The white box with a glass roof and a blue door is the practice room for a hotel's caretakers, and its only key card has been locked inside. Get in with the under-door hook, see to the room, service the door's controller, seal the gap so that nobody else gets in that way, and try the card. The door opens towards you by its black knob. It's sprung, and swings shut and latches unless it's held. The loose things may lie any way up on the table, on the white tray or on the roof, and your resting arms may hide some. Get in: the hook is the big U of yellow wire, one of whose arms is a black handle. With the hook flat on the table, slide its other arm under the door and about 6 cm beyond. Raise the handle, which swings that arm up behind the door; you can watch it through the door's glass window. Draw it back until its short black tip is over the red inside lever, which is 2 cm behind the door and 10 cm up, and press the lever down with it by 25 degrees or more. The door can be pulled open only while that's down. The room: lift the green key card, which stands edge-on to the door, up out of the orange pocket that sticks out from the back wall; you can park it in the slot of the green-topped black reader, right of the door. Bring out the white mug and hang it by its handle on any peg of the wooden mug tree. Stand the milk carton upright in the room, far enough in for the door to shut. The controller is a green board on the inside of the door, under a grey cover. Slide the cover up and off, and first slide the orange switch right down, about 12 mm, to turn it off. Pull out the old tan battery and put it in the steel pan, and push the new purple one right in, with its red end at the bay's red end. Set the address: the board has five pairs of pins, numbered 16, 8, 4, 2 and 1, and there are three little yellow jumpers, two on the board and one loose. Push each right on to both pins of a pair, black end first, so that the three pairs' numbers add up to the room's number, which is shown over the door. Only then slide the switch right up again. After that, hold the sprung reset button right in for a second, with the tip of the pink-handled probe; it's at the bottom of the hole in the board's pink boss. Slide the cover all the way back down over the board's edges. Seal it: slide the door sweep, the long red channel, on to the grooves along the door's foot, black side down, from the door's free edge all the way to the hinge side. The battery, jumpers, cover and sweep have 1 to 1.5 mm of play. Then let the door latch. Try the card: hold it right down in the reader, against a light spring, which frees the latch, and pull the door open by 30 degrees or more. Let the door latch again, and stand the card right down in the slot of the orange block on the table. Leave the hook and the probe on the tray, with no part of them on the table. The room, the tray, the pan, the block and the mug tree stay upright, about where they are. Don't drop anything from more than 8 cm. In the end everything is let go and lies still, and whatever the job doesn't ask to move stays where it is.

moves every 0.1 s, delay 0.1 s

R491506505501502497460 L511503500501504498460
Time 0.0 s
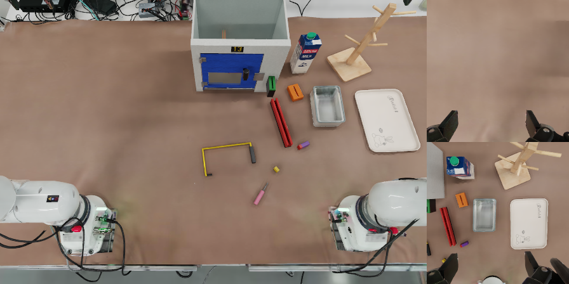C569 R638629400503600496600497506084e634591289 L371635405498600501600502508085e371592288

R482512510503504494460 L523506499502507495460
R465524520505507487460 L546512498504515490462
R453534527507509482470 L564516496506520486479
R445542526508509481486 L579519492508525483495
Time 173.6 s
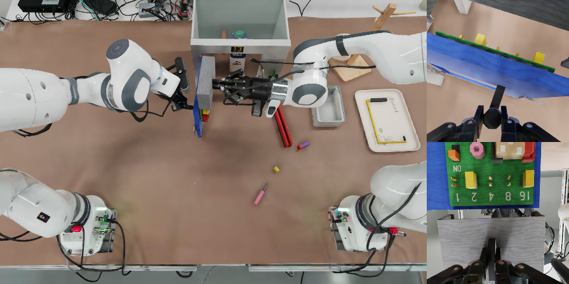C569 R497679372401496512488501401010e646610327 L470710370538592508523499403023e382592286

R500497501
R500497500
R500497500
R500497500
R500497501
R510497499500500504490
R521498498500500506490
R532499495501499506490
R538500492502497505490
R532499480507489498490
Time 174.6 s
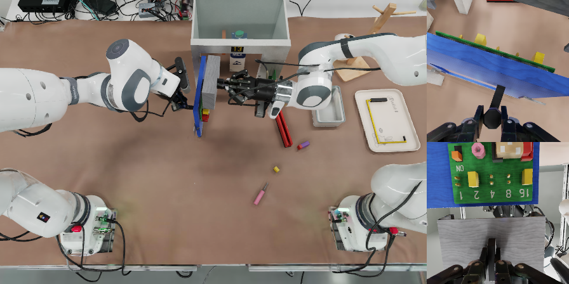C569 R502679372401492514486500401010e650609325 L470710370538592508523499403023e382592286

R524498469510482492490
R514495461512477487490
R508497458513474482490
R505500459515473478490
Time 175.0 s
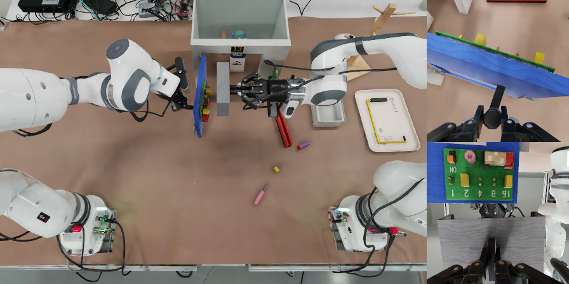C569 R511678363400498494506508400010e655606318 L470710370538592508523499403023e382592286

R505503462517473477490
R506504468519473477490
R506501474519473479490
R507497485521472480490
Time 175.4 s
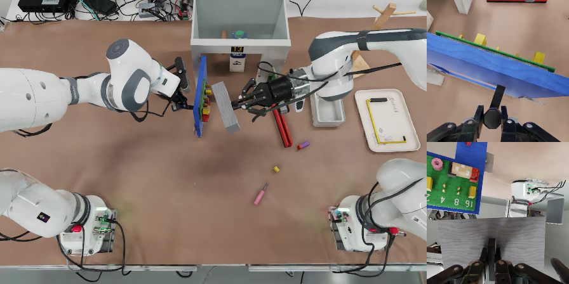C569 R513681350407521471533515407010e651599309 L470710370538592508523499403023e382592286

R507493494522471482490
R506491505523471484490
R505491512524471486490
R503491520523474489490e465499501
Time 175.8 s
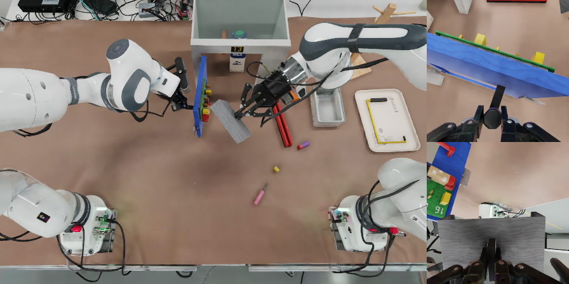C569 R516683343425544451562520424010e641595302 L470710370538592508523499403023e382592286

R501491525522477491490e478504512
R500489527520479493490
R501488527517480495490
R503492530517478496490
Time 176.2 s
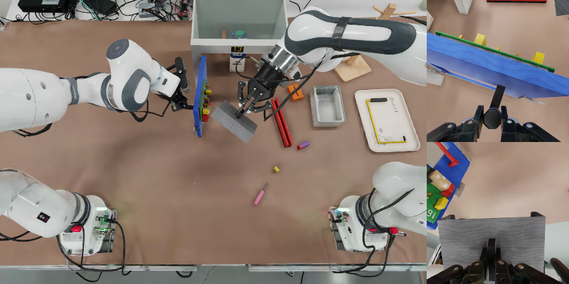C569 R518684346445564446580522445010e631595302 L470710370538592508523499403023e382592286

R503496532517476497490
R503504531518472498490
R502512529518470498490
R501525522519467498490
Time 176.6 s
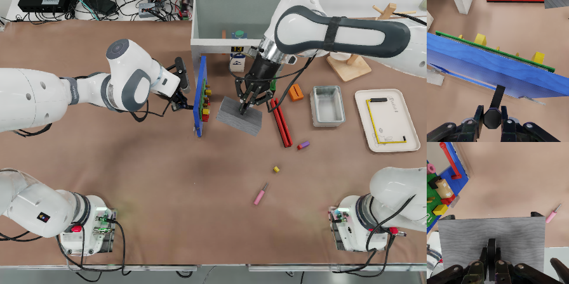C569 R521685351466580450593521470010e629597306 L470710370538592508523499403023e382592286

R501535516521465498490
R501548505522464499490
R501557496523463500490
R500567487524464501490
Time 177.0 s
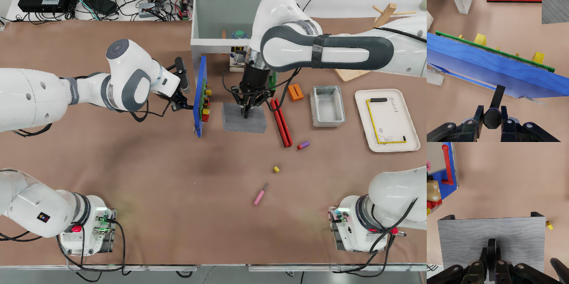C569 R524696351488592462598516508010e626599310 L470710370538592508523499403023e382592286

R502574480524464502490
R504572476523466502490
R505568476523468502490
R504559479521470502490
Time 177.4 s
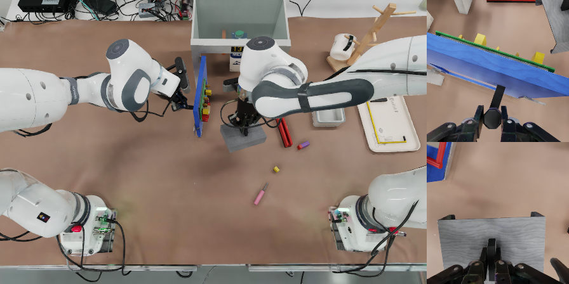C569 R525715343498597477593511536010e623598309 L470710370538592508523499403023e382592286

R501552481519472503490
R497542488515477503490
R494535494511483503490
R491529498507487503490
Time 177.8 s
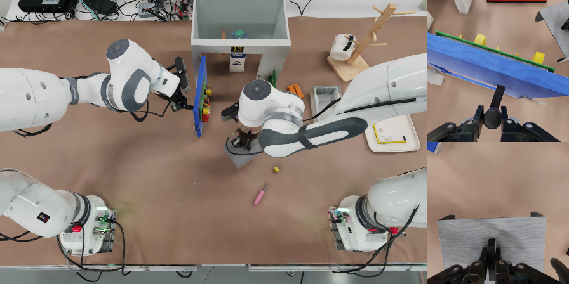C569 R529732335503600495582500558010e620598305 L470710370538592508523499403023e382592286

R488525499505490504490
R486523499502492504490
R484523497500493505490
R483521496499494505490
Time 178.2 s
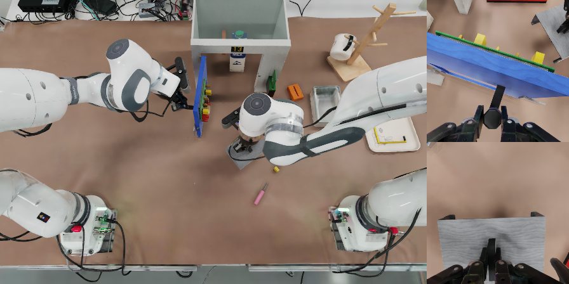C569 R530737336504600501579496561010e618598306 L470710370538592508523499403023e382592286

R483520495498494505490
R483517494498494504490
R483514494498494504490
R483512494498494504490
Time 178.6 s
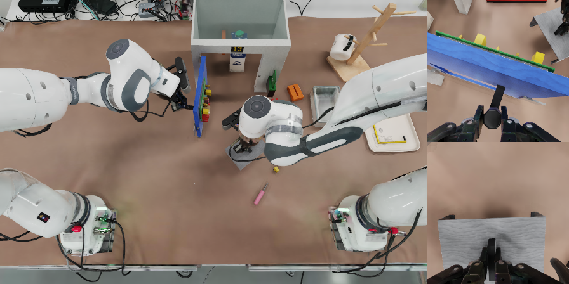C569 R530739336504600502579496561010e617599308 L470710370538592508523499403023e382592286

R483510495498494504490
R483510496498495505490
R483510496498495505490
R483510496498495504490
R484510495498494504490
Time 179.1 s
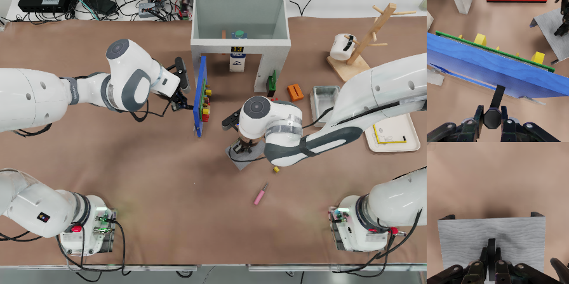C569 R530739336503600501579496561010e617600308 L470710370538592508523499403023e382592286

R484510495498494504490
R484510495498494504490
R484510495498494504490
R484510495498494504490
R485510495497495504490
R488508495497497503490
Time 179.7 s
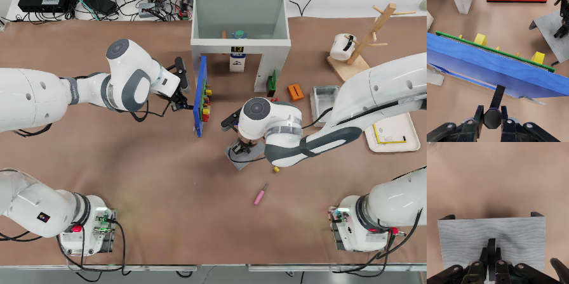C569 R529740336502600502577497563010e617600309 L470710370538592508523499403023e382592286

R492505498498498502490
R494502500
R495500501
R496499501
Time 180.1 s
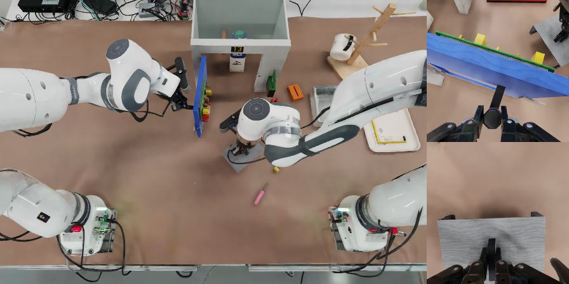C569 R527742335500600500577500564010e616602312 L470710370538592508523499403023e382592286

R496499500
R497500500
R497500500
R497500501
R497500501
R497500501
R497500501
R497500500
R497500500
R498500500
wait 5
R498507500498500498490
R499514500496500497490
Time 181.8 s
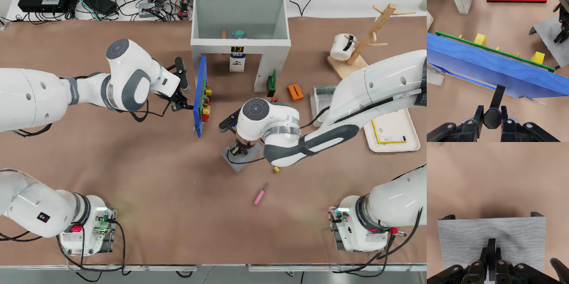C569 R526742335499600500576500565010e616602313 L470710370538592508523499403023e382592286

R499517499495500496490
R500518498495500496490
R500515498496501497490
R500511499498501497490
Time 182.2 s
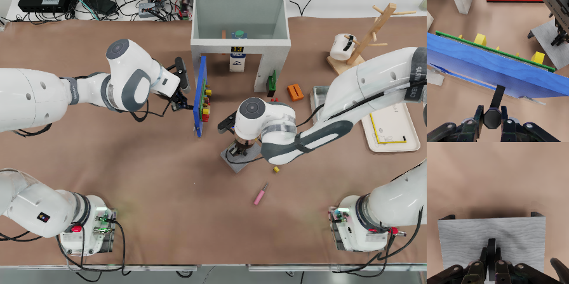C569 R526746335501600497576501565010e615605317 L470710370538592508523499403023e382592286

R501508499
R502506499
R502502499
R502500500
